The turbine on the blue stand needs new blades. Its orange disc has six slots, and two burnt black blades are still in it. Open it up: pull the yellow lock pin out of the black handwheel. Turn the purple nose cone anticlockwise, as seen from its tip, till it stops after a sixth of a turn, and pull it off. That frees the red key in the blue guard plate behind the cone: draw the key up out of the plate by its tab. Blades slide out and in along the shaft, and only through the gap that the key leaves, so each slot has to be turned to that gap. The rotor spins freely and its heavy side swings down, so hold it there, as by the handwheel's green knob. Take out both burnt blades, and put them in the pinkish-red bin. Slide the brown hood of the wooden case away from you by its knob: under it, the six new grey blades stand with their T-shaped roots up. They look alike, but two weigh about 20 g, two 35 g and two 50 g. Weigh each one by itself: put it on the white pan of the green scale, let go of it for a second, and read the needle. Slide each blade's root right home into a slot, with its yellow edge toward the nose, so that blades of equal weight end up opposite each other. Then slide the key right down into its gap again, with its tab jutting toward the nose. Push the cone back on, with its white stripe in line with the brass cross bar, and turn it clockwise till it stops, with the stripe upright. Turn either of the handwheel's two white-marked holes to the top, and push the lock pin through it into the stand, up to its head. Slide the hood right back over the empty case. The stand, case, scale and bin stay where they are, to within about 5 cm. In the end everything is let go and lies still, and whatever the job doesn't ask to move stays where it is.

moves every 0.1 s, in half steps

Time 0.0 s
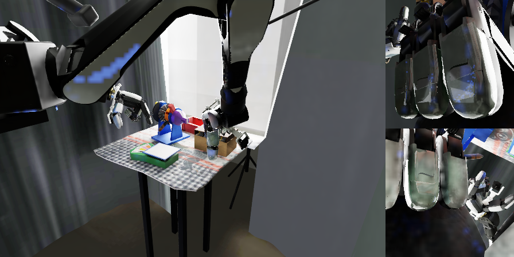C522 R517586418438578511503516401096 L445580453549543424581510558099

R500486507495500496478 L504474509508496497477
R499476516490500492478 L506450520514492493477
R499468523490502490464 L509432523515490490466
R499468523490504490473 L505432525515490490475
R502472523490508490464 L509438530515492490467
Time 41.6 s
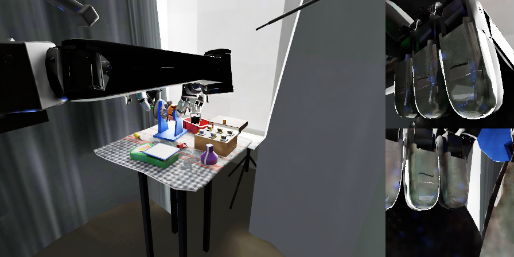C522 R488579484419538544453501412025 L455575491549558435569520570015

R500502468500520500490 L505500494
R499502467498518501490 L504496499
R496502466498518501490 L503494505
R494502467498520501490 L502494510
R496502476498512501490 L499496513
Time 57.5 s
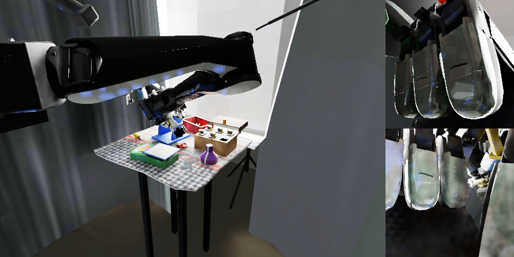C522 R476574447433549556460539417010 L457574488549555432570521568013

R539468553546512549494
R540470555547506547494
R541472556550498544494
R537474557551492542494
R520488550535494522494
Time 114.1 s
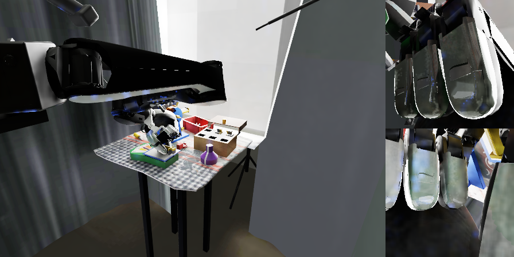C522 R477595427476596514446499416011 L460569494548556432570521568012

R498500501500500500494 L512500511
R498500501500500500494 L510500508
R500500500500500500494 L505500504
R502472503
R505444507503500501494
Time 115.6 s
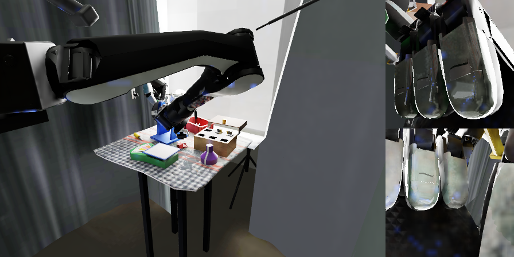C522 R480568453422511562447540425010 L461569495547556432571522567012

R534476557556494535494
R527476559556494535494
R509490552536496521494
R488502542517500507494
R484500523507500503494
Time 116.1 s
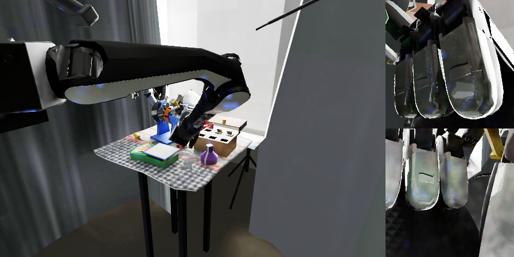C522 R482565464421476557440550437010 L461569495547556432571522567012

R487496509
R496498501
hold
R503496501
hold
L498500497
L495500493
L495500496
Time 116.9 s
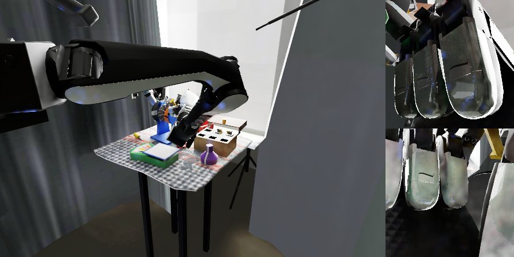C522 R481564465421475555440550437010 L461569495547556432571522567012

hold
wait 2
R495500503
R490498507499498498494
R488496508
R486498507
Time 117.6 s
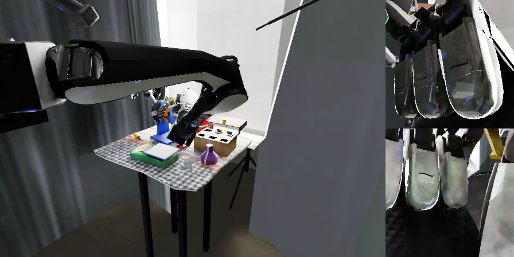C522 R480563466421476556441551437010 L461569494547556432571522567012

R484500509497500499494
R483502507
R483504507
R484506509
R487506509
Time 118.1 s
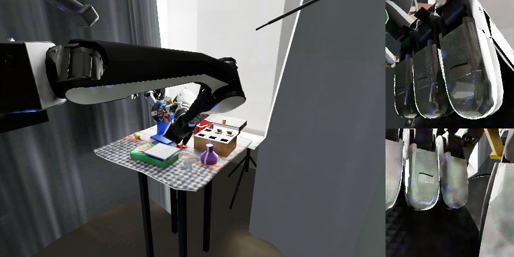C522 R478564468421476556441550437010 L461569494547556432571522567012

R488506511
R488506511
R490506507
R490504507
R488504508
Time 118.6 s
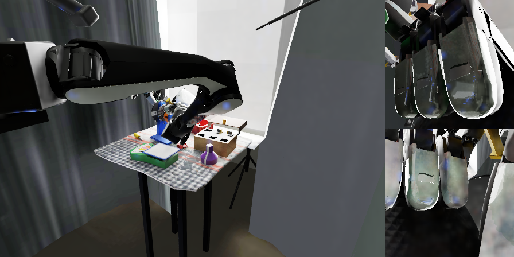C522 R476564470421476556440550437010 L461569494548556432571522567012

R485500510
R484500511
R488500508
R488500508
R487498509
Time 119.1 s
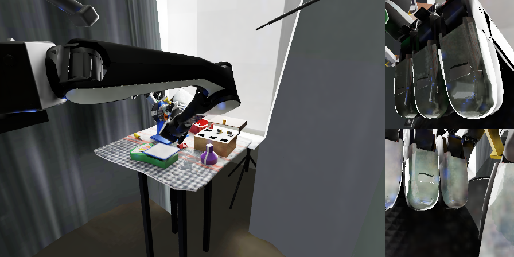C522 R474565472421477556441550437010 L461569495548556432570521568012

R487498509
R487498509
R486498512
R488498511
R492498506
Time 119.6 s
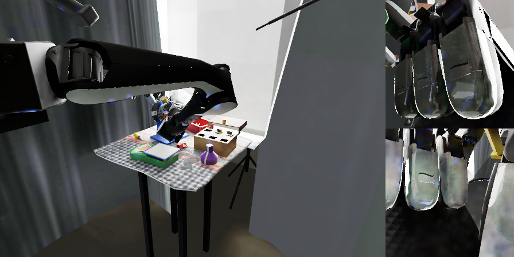C522 R472565474421477556441550437010 L461569495548556432570521568012

R497498502
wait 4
R496502501506492505494
R494504502512484511494
R495504503508488504494
R498504504
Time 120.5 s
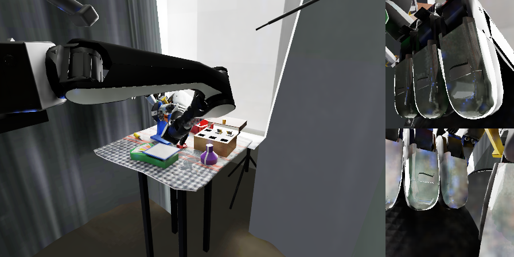C522 R471565474418471549443551435010 L461569495548556432570522568012

R497504502
hold
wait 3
R497500499500500500530
R499500498500500500530
R499500498500500500522
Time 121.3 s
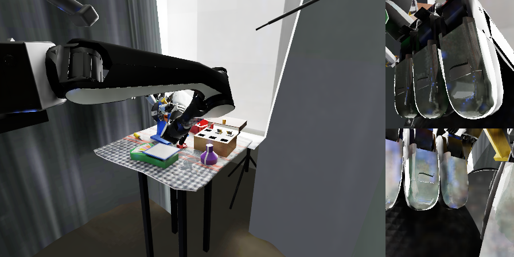C522 R471564474418470549443551436023 L461569495548556432570522568012

R503504498500500500514
R503504498500500500509
R503502498500502500507
R502502499500502500506
R502500499500500500505
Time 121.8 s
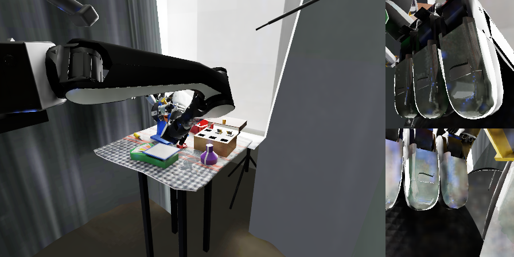C522 R471564474418470549443551436030 L461569495548556432570522568012

hold
R521498485 L501502502
R542498469 L501504502
R556502469484516494500 L502506499
R562506474469530490500 L502508499
R553504478453532489500 L502506499
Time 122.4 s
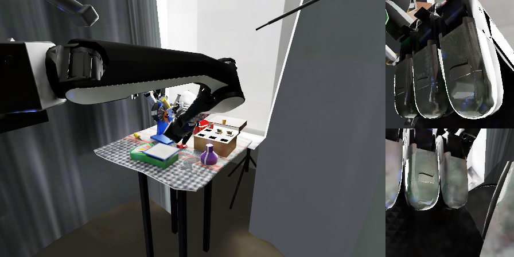C522 R482568469425484564436544437030 L461569495548556433571521568012

R547502484444532483500 L501506497
R541500486441526482500 L499506498
R543498488444520485500 L499506498
R543500492445512487500 L499506498
R544502496446506489500 L497506499
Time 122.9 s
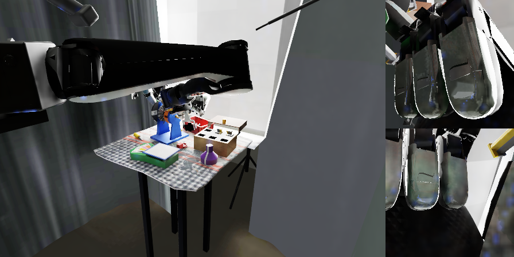C522 R494573465441537572429520432030 L461569495549555432570521568012

R547502501449498494496 L497506499
R554502504452496494500 L497504499
R559504505457490498500 L497504499
R559506505461488503500
R559508505469484507500
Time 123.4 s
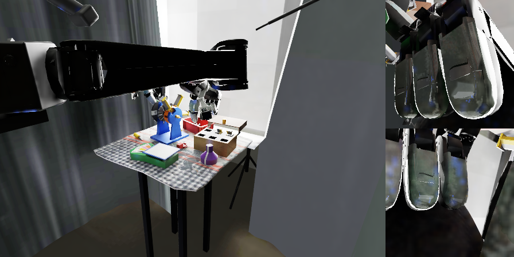C522 R508577462438567542437491422030 L461569495549555433570521568012

R563508507474482508500
R567512505483480507500
R567514502490480507500
R568514499498478504500
R568516497503478501500
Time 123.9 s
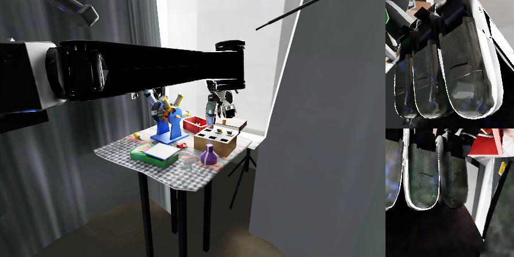C522 R520580461430569518456478413030 L461569495549555433570521568012

R556522500508484497495
R543530502509490496495
R524538500506494498500
R509542499
R504526499500502500476
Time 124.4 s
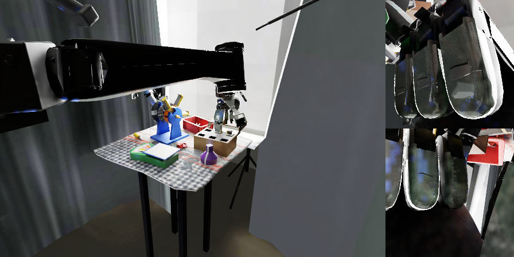C522 R528587461429569515465484408021 L461569495549555433570521568012

R504512499499500498476
R504510495498500497488
R505508494498500497489
R504508495498498497489
R505508494498498497489
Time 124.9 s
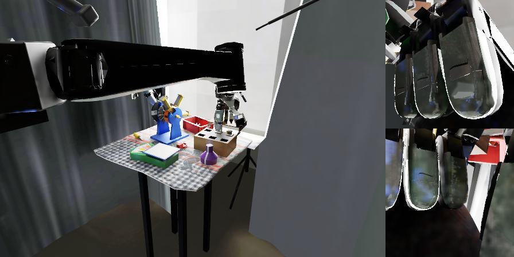C522 R528588461429569516464485408015 L461569495549555433570521568012

R505508494
R504508495
R504508495
R504508495
R504508495
R505508494
R505508494
R504508495
R509476492
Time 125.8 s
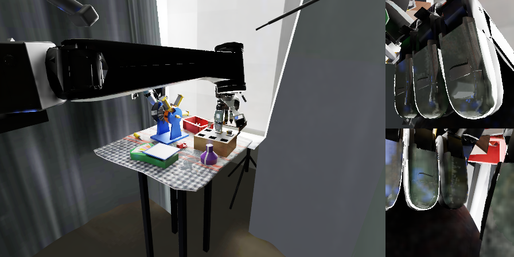C522 R528588461429569515465484408015 L461569495549555433570521568012

R513444491495500496490
R508418494
R507406495
R496418491495510506490
R485430489490520510490
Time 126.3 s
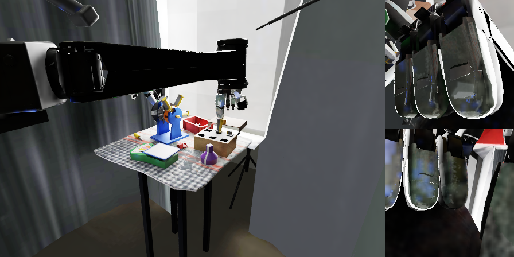C522 R529571460430570515461479410015 L461569495549555433570521568012

R469466476476538522490
R454494469466552531490
R447512462460556533490
R447516459457556532490
R449512462458558531490
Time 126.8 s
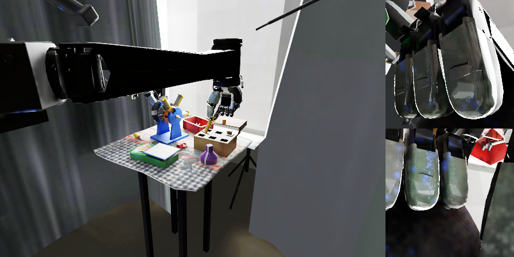C522 R518571451424556532436443448015 L461569495549555433570521568012

R452512463457558532490
R451512461458558534490
R451512461458560534490
R454512459460560533490
R458512456460560533490
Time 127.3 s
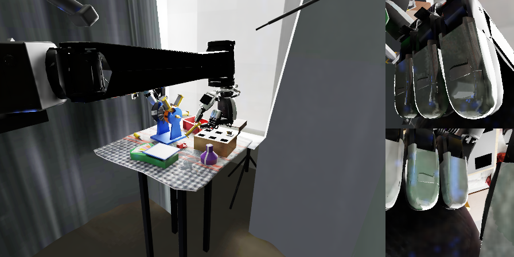C522 R506574442431549553446416508015 L461569495549555433570521568012

R456514455458560534490
R456514455459560536490
R458514454458560534490
R459512451460558533490
R456512450461558535490
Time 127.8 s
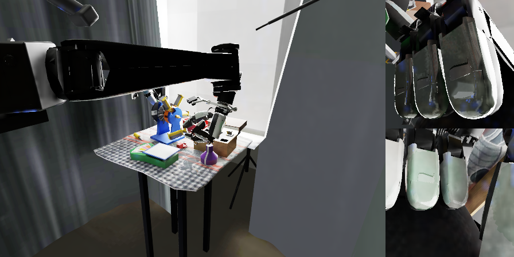C522 R494579432450553569491418557015 L461569495549555433570521568012

R454512451461558535490
R460514452461556535490
R462516456462556533490
R474526469478534520490
R484534480493512507490
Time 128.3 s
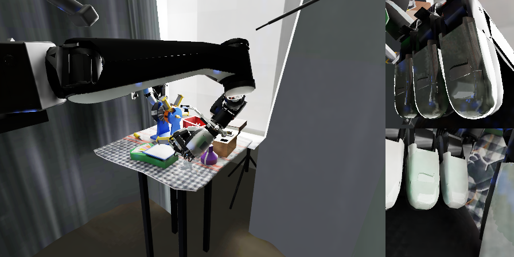C522 R485584423465563569536441572015 L461569495549555433570521568012

R494540495
R494538502
R493522505501500502525
R496508505501500502525
R499498506501500502516
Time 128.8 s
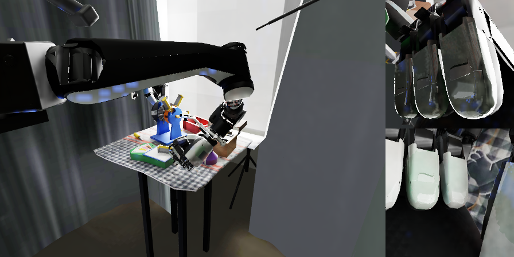C522 R484591422465563570537441572024 L461569495549555433570521568012

R499496506500502500511
R501496504500502500508
R499496503501500502506
R499498503501500502505
R499498503500500500505
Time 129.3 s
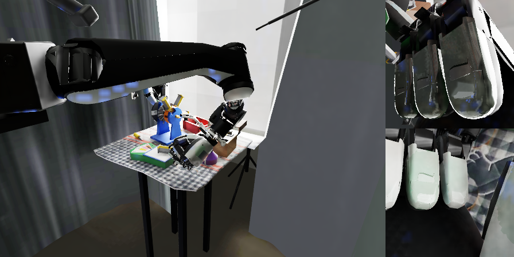C522 R484590423465563570537441571029 L461569495549555433570521568012

R498500501500500500505
R498498501500500500505
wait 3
R505470497502500499500
R512438492504500499500
R511444495523476484500
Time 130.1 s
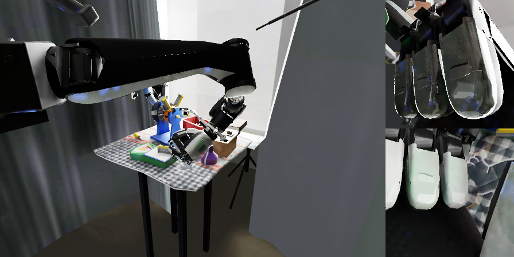C522 R485584422464561571533438571029 L461569495549555433570521568012

R513474498537456465500
R508490504542446459500
R497488509541442462500
R497490509540438460500
R494492509538436459500
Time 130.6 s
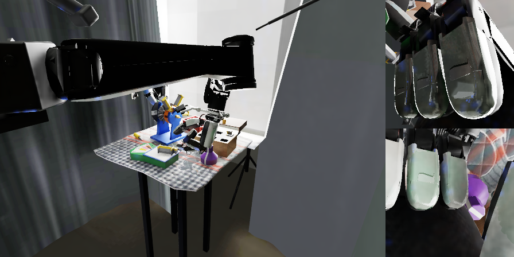C522 R488582422450553568475415547029 L461569495549555433570521568012

R493492507535436459500
R491492508533436460500
R493494507530434460500
R492494506529434458500
R492494506526434457500
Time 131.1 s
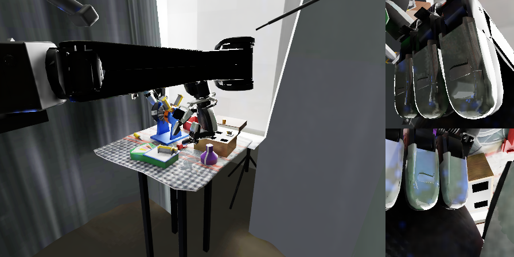C522 R490581424437560550430428498029 L461569495549555433570521568012

R491496504524432457500
R490498502523432455500
R490500500520432455500
R489500498517432454500
R490500500516432453500
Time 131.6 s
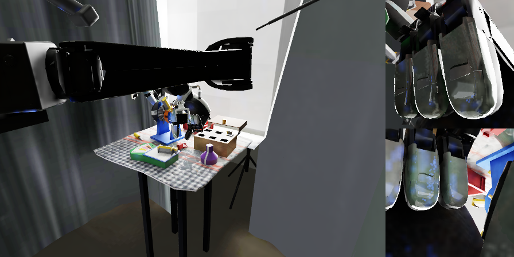C522 R491580425445579527424466444029 L461569495549555433570521568012

R490500500513432452500
R489502498512434450500
R489504498510436452500
R489504495506438452500
R489506495502464474500
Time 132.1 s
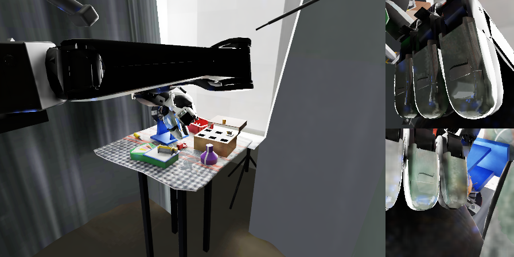C522 R492579427472595513454499411029 L461569495549555433570521568012

R488506494499488496500
R496502498
hold
hold
R461524503496492488500 L515506514
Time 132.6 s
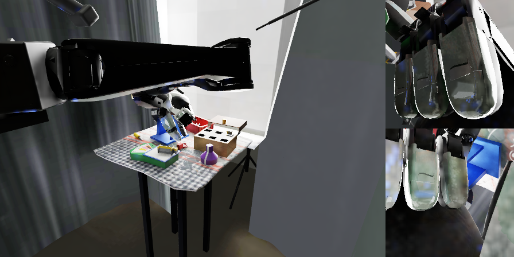C522 R491580426476596512459501409029 L462569495549555432570521568012

R424548506492484478500 L527512528
R411562505490480485500 L528518527
R425562504493484493500 L523520518
R465554502495492496500 L515516514
R490552500 L510514510
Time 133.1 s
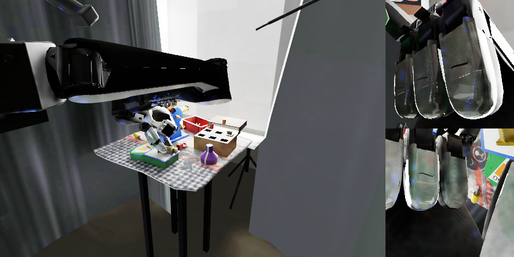C522 R477593427484599505469499405029 L466573500549555432570521568012

R499532498500500500469 L506508505
R502514499500500500469 L504502502
R500502500500500500483
R498500501500500500494
R500500500500500500494
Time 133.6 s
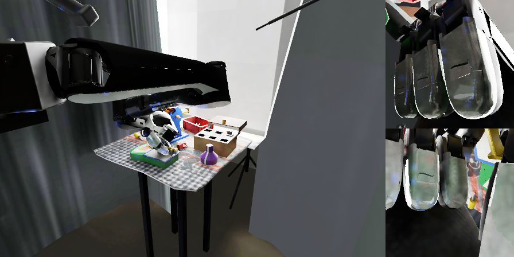C522 R478596427484599504469499405010 L466574501549555432570521568012

R500500500500500500494
R501470504
R504438509503500501494
R505430535530498526494
R514440551552498547494
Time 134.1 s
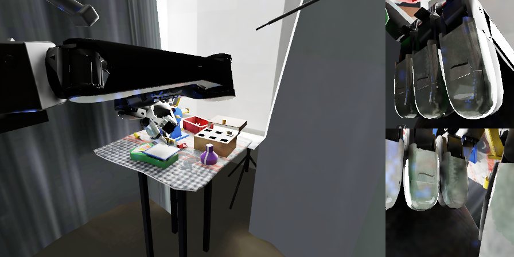C522 R475586432470594517470508405010 L466574501549555433570521568012

R530446554556498553494
R539450553556498553494
R539454556557498551494
R539458556554498550494
R540462558554500550494
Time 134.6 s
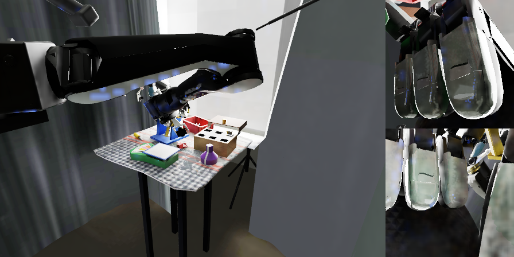C522 R477573448428544554459537417010 L466574501549555433570521568012

R539464560556500549494
R537466564557502548494
R532466568557502548494
R509482559539502531494
R491496550520502515494
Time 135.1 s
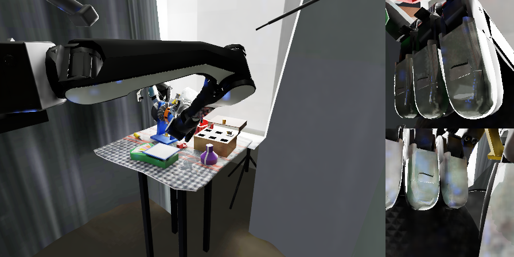C522 R483565462422489562442549435010 L466574501549555433570521568012

R482498527510498508494
R488496511
R498498504
R504496502
R503496501
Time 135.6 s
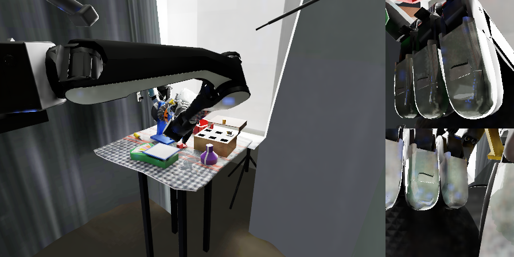C522 R480565465421486560442550436010 L466574501549555433570521568012

R503496501
hold
hold
L501504502
L502506503
L503504501
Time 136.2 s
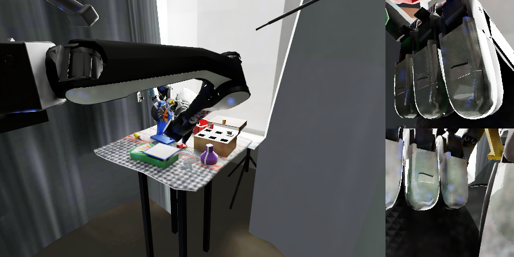C522 R480565465422485560442550436010 L467574501549555433570521568012

hold
hold
hold
R495498503499502498494
R490496507501502497494
R488494508501502497494
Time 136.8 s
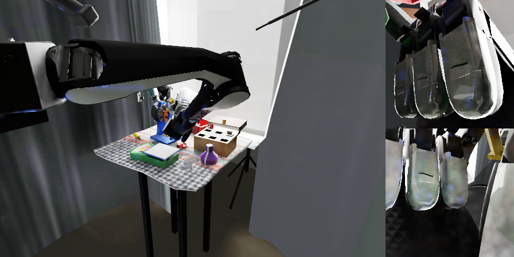C522 R481564466422487562441551437010 L467574501549555433570521568012

R486498507
R484500509
R487502506
R488504508
R490508510
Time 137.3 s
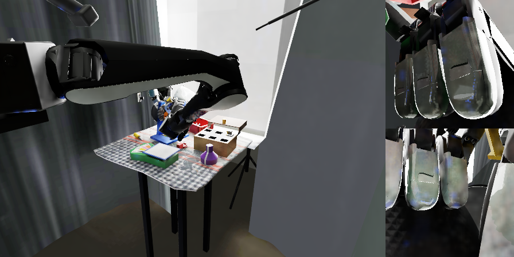C522 R478564468422486562441551437010 L467574501549556433570521568012

R491508508
R491506508
R490506510
R490504510
R487504509
